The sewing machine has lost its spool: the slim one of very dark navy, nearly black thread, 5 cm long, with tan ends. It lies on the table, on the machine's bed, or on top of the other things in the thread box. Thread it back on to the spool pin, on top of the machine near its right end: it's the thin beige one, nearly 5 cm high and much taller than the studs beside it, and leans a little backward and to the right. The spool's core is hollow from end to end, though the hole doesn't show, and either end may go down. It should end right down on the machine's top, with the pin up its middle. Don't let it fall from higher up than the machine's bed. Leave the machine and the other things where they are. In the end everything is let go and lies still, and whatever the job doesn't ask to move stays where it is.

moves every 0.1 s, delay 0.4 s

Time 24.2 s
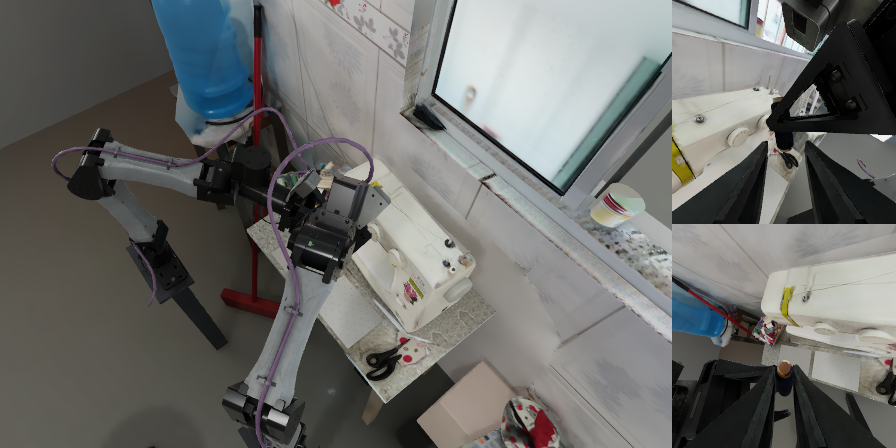C559 R508684367512571569568545442016 L503687364590516459466468412037

R500501498 L469493513
R512502489499504495500 L464488517
R525502480500507491500 L463489518
R533501476500509489500 L463497519
R540498475501511485500 L462501521
R541498477502511484500 L461502521501503501500
R540500478501511484500 L461504520501503501500
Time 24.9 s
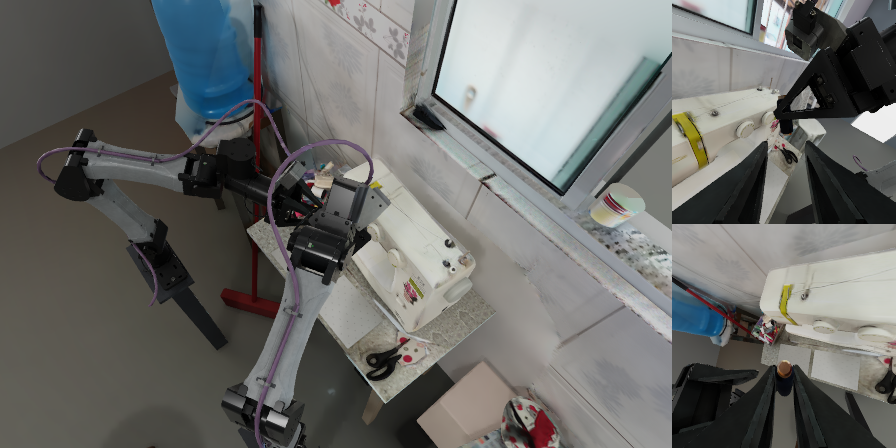C559 R509685364514572568567544440016 L494684370591514460466468412037

R542499478501511483500 L460504519501504502500
R543497479501511483500 L460503518501505502500
R542497479501510483500 L461504517501505502500
R543496478501511483500 L472506507501505502500
R542496478501511483500 L484508497500506502500
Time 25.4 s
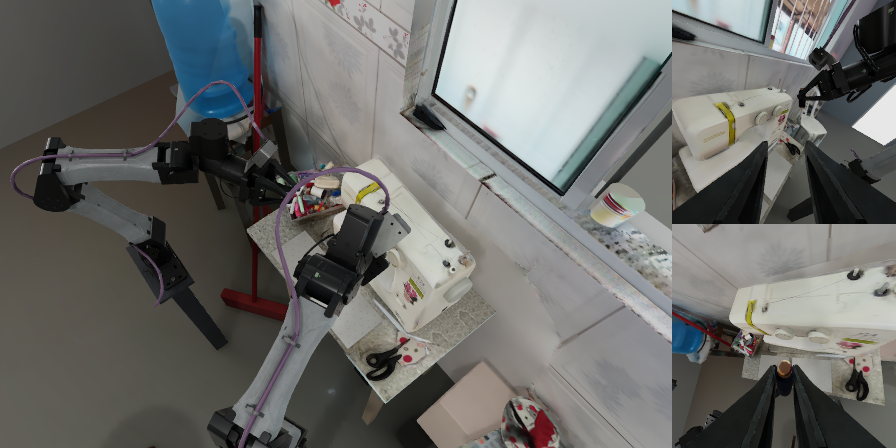C559 R522687352534569565563534430016 L480682382592513462468467411037

R540495479501510483500 L493508493500505502500
R530494487501507486500 L495508495500504502500
R526493490501506488500 L496506496501503502500
R524493491501505489500 L496505497
R523495490500506490500 L497505497
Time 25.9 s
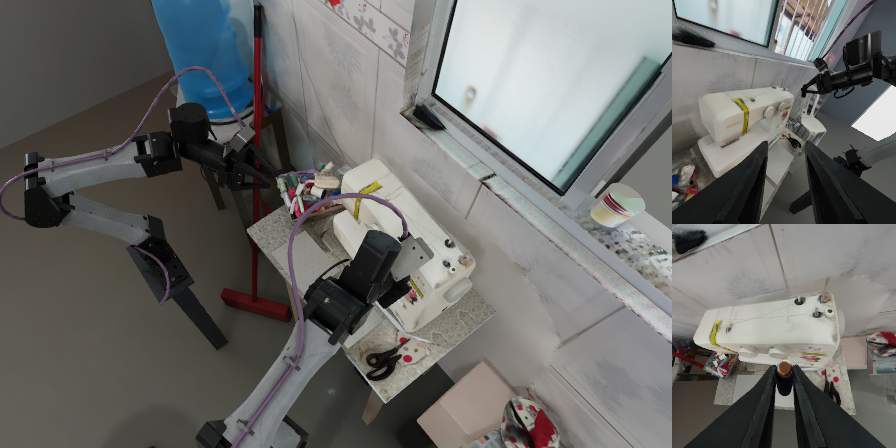C559 R537689341554561558557524421016 L472682388591513461467467412037

R521495490500506491500 L498503499
R518494493500504492500
R516494493500504492500
R515495493500504493500 L499498500
R513496494500504494500 L499498500
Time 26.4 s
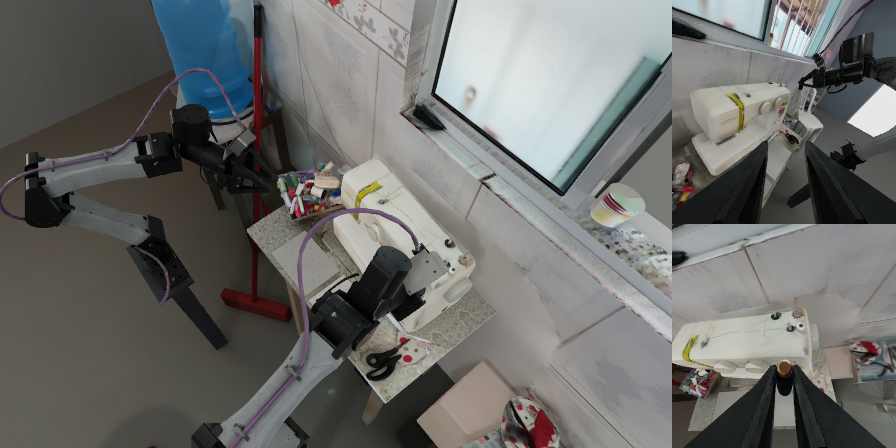C559 R544688337562556555554520418016 L471683386590515458465467412037

R513496494500504494500
R513497494500503494500
R510497496499503495500
R508496497499502496500
R506495499500501497500
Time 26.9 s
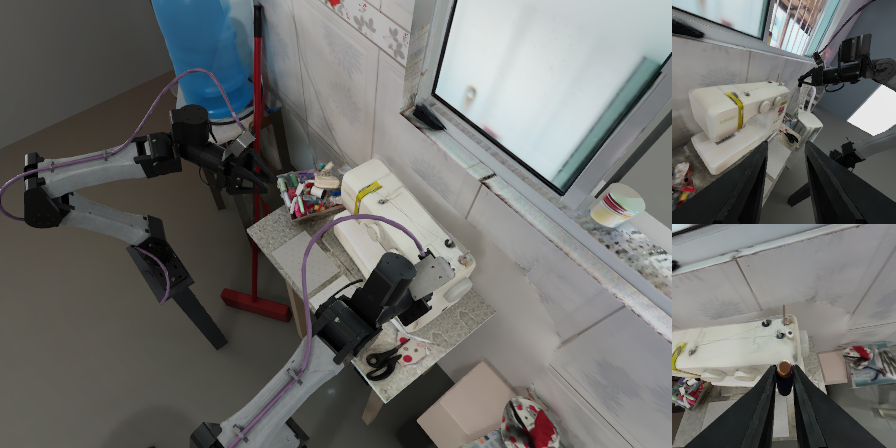C559 R547688335567552553553518417016 L471683386590515458464467412037

R506495499500501497500
R505496500500501497500
R505496500500501497500
R504497500
R503498500
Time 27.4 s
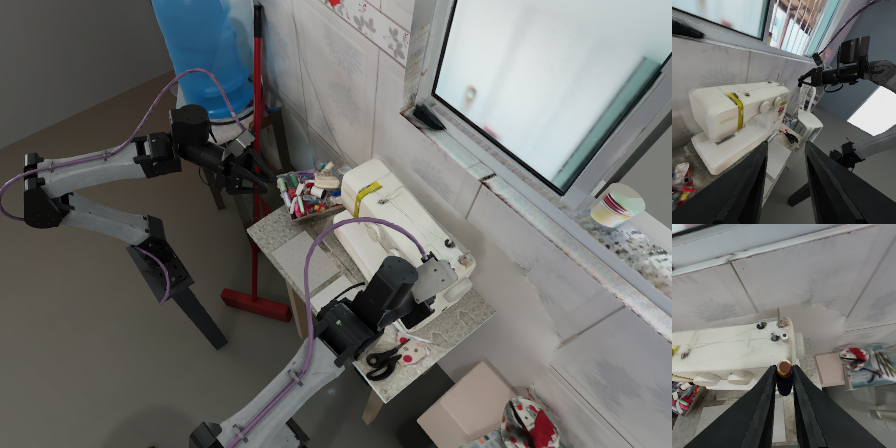C559 R548688334568551552552516416016 L471683386590515458464467412037

R503499499
hold
hold
hold
hold
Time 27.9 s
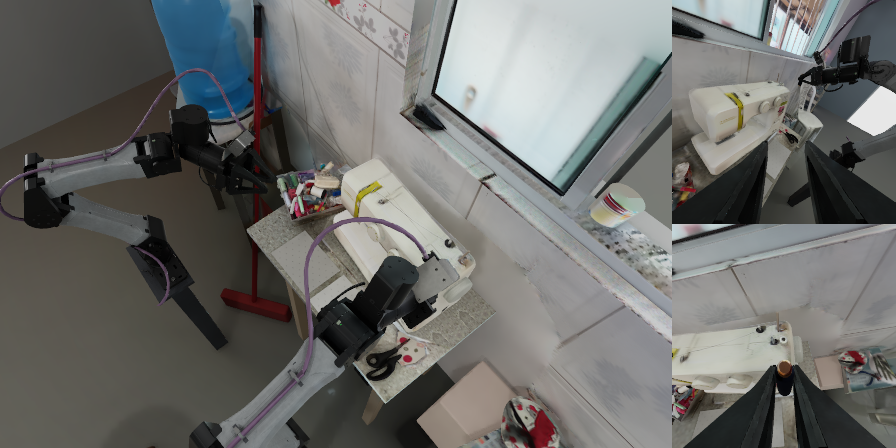C559 R549687334570549552552515416016 L471683386590515458464467412037

hold
R512496509
R523491518
R525490519
R526488521
R525486521
R521485520
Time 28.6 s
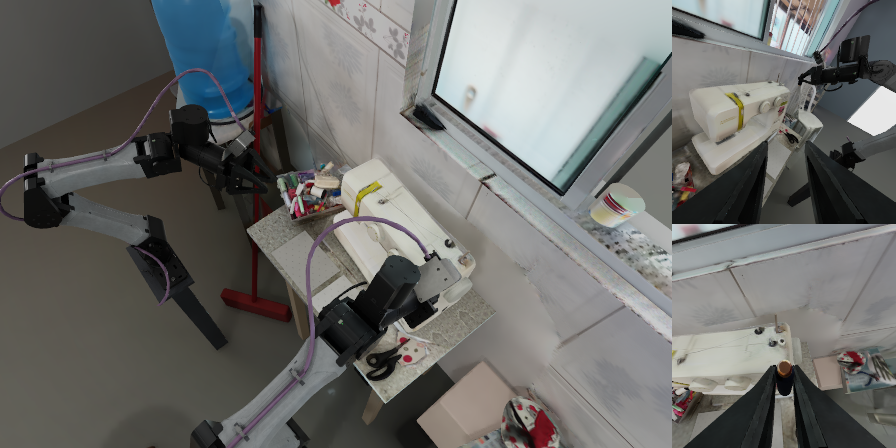C559 R553686335571549551551515415016 L471683386590515458465467412037

R521490520
R518495519499497502500
R519495519499497502500
R512499514499497502500
R508503513499497503500
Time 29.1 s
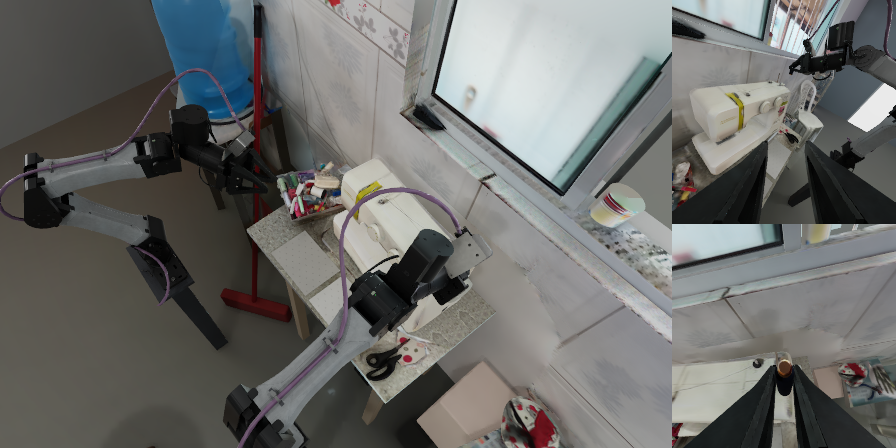C559 R565681343573547550550514414016 L471683386590515458465467412037

R506505512499497503500
R506504513499498502500
R505506512499498502500
R502506509499498503500
R498507507499497502500
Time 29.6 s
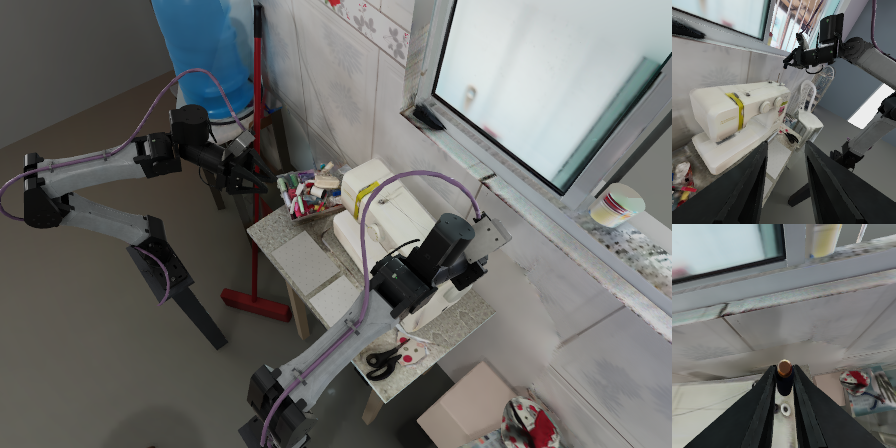C559 R572678348573547550550514414016 L471683386590515458465467412037

R495508506500497502500
R494511506500497502500
R493513506500497502500
R493508505
R494501504
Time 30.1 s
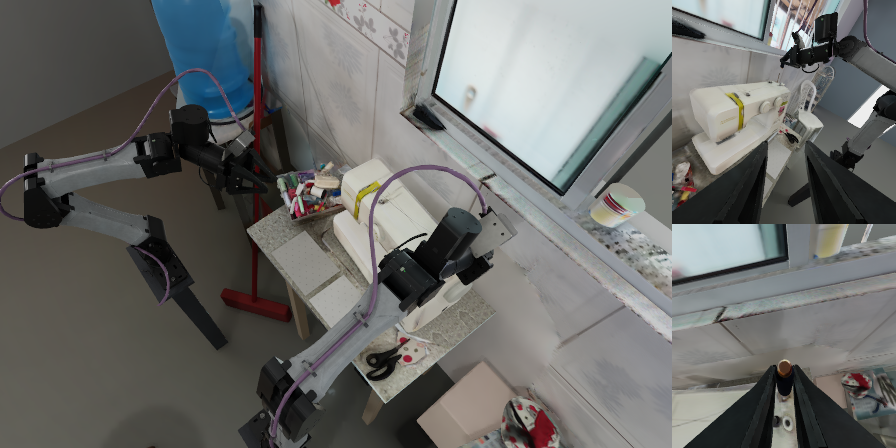C559 R575679350573547550550514414016 L471683386590515458465467412037

R494496504
R493496503
R493497503
R493497503
R493496502
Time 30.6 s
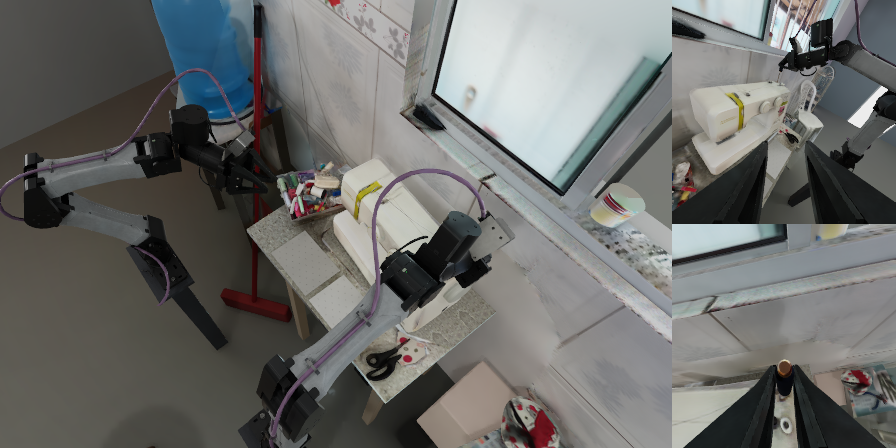C559 R575684350572549549550513414016 L471683386590515458465467412037

R494495502
R495496502
R497498502
R499501502
hold
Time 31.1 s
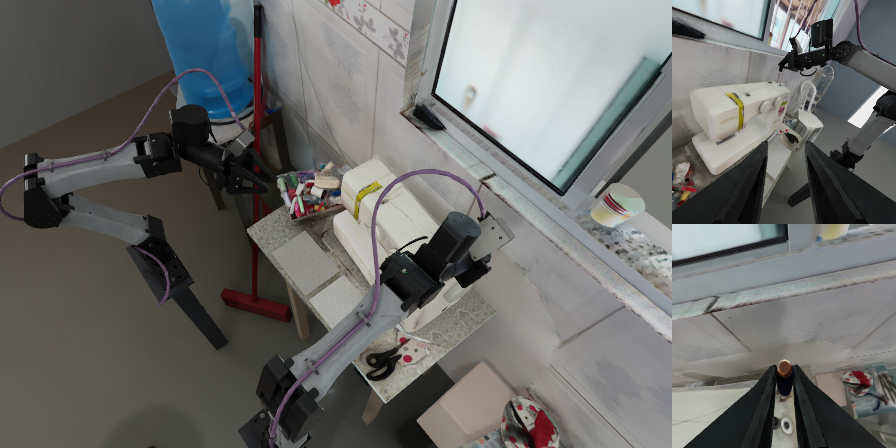C559 R574683350571549550551514415016 L471683386590515458465467412037

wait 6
R500503501
R499504502
R498506502
R498506502
R499506501
R499504500
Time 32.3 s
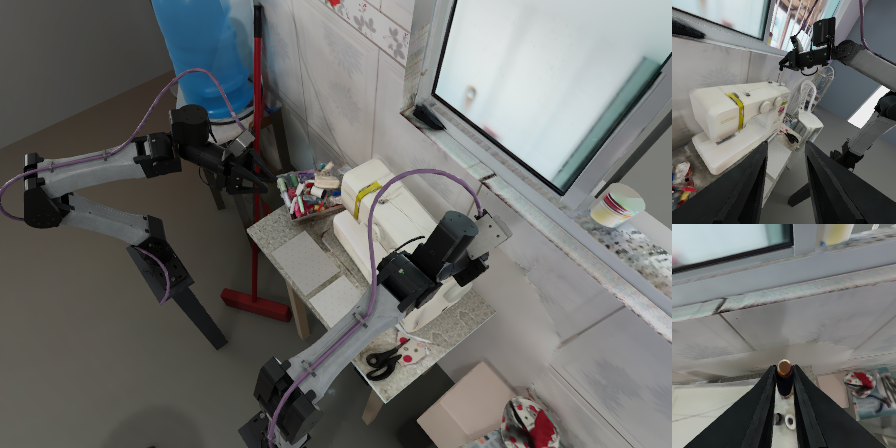C559 R573683351571548552552514416016 L471683386590515458465467412037

R499503499
R498502498
R498500498
R498498498
R499498498
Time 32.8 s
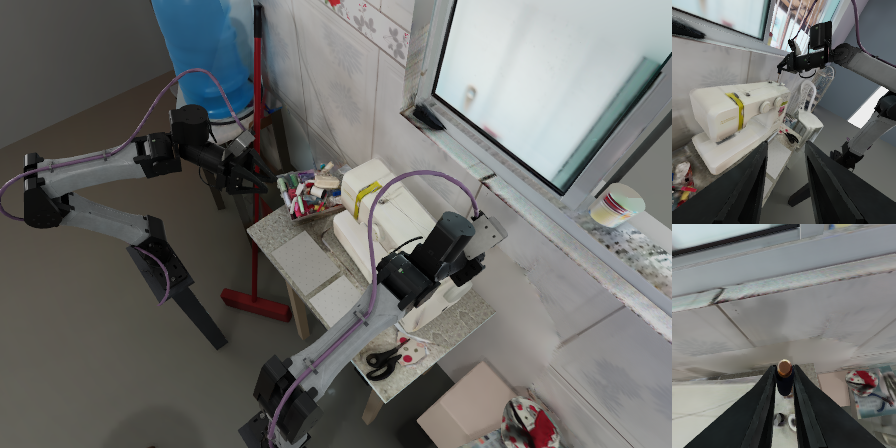C559 R572687352569550552552514416016 L471683386590515458465467412037

R499500498
R500498497
R500496497
R501493497501502498500
R501494497
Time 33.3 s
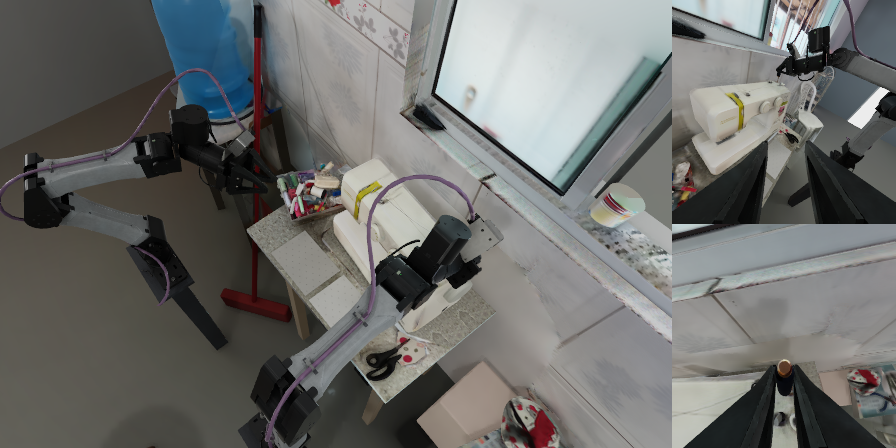C559 R572690352569550552553514416016 L471683386590515458465467412037

R501494496
R500494497
R500496497
R501499498
hold
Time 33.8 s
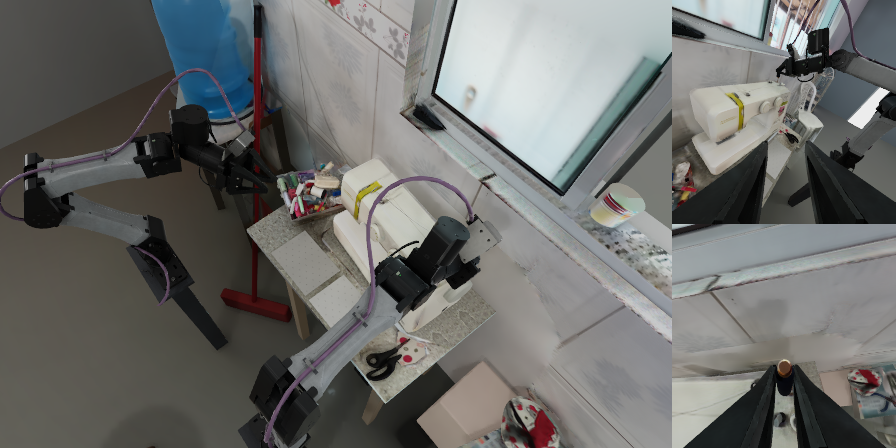C559 R572689352570549552552514416016 L471683386590515458465467412037

R500502500
R500503500
R500503500
hold
hold
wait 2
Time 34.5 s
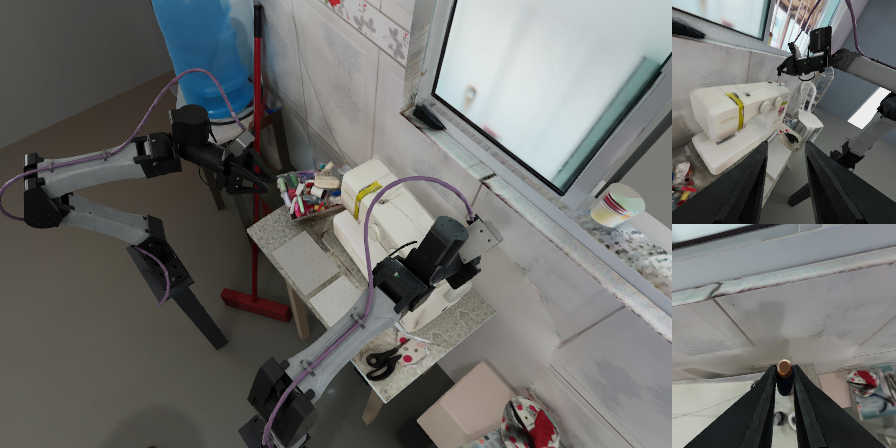C559 R572688352571549551552514415016 L471683386590515458465467412037

R499506501
R498511501
R498511501
R498507501
R498501501
R498501501
R498500501
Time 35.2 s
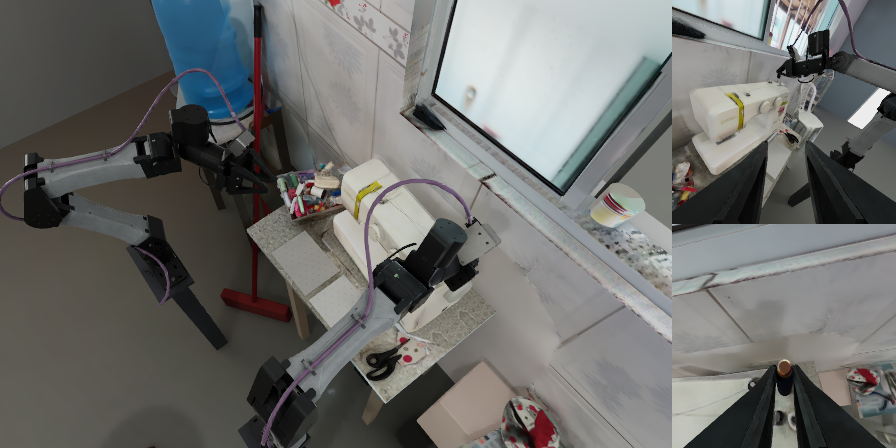C559 R571693352570551551551514415016 L471683386590515458465467412037

R499502501
R499502500
R499502500
R499502500
R499502500
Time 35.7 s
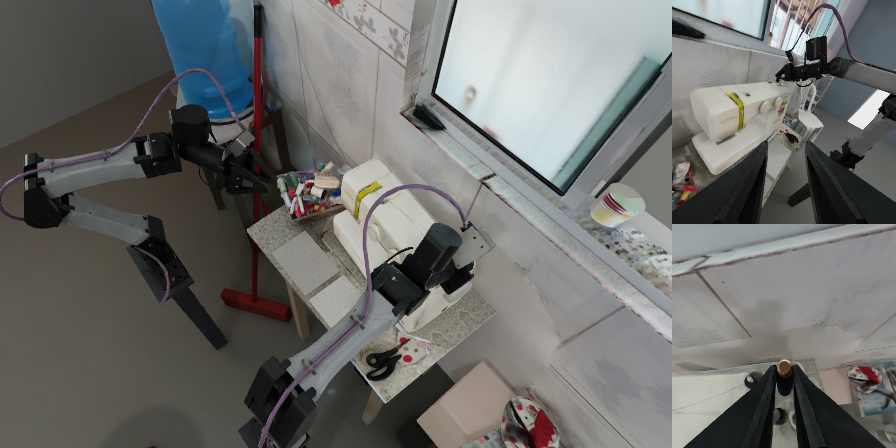C559 R570696352570550551552514415016 L471683386590515458465467412037

R499502500
R499502500
R499503500
R499502500
R499502500
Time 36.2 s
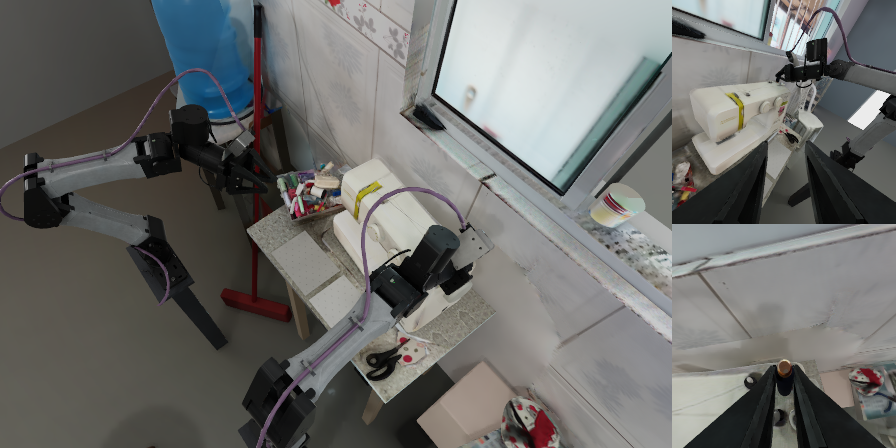C559 R570696352571548551552514415016 L471683386590515458465467412037

R499502500
R499502500
R499502500
R499502500
R499502500
R499502500
R499502500500500501530
R499502500500500501530
R500501500500500501517
R501498500
R502497500
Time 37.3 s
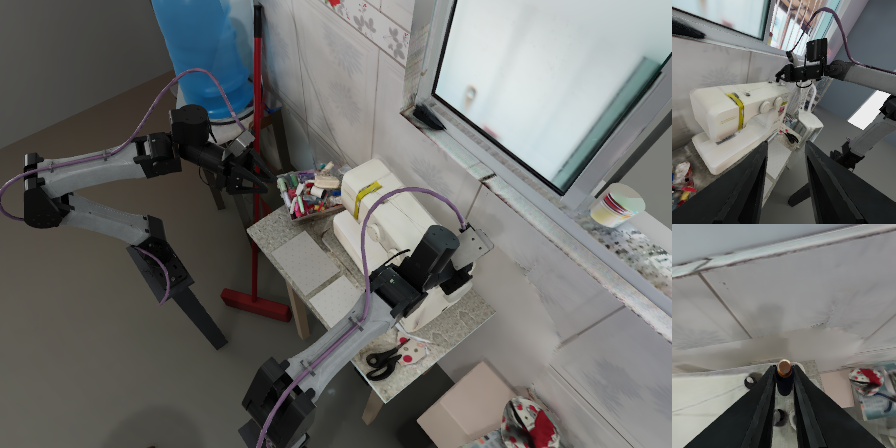C559 R570696352571548551551514415028 L471683386590515458465467412037

R502497501
R494494495
R485492490
R475488484501500499507
R469484480500500499507
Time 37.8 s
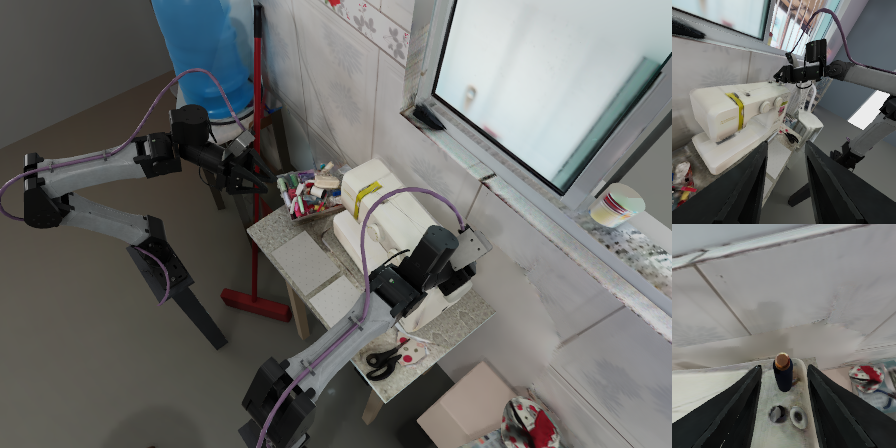C559 R569697352570550551551514415045 L471683386590515458465467412037

R465476477500500499508
R463473473499501500505
R460473470498502501507
R459473469497502501505
R473483478497503501500
R488491486498503501500
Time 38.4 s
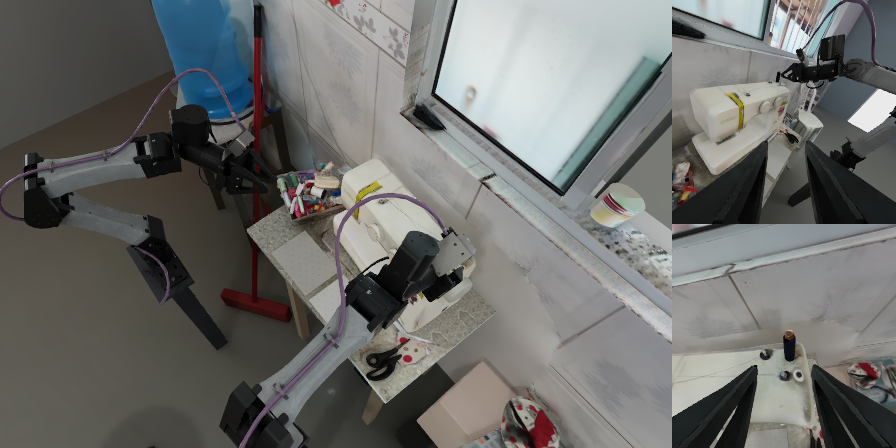C559 R557688346570547554553515417055 L471683386590515458465467412037

R500501493497503501500
R503504497497502501500
R504502498
R504500499
R504499500
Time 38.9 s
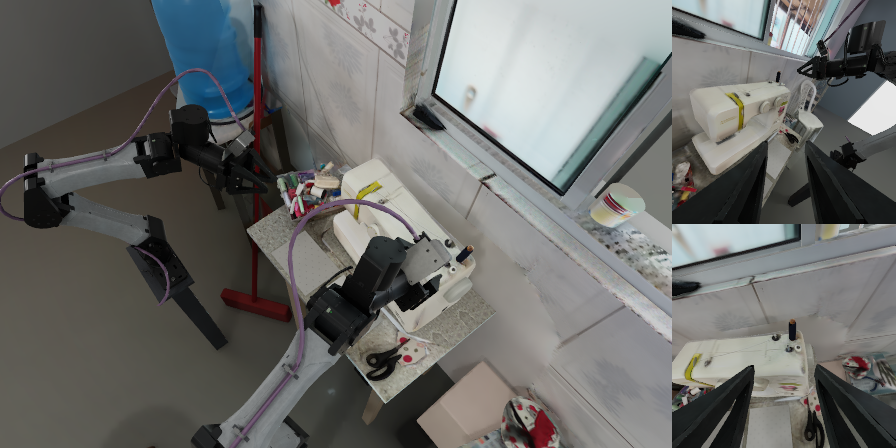C559 R545680339570547553553515417060 L471683386590515458465467412037

R504499500
R503499500
hold
hold
hold
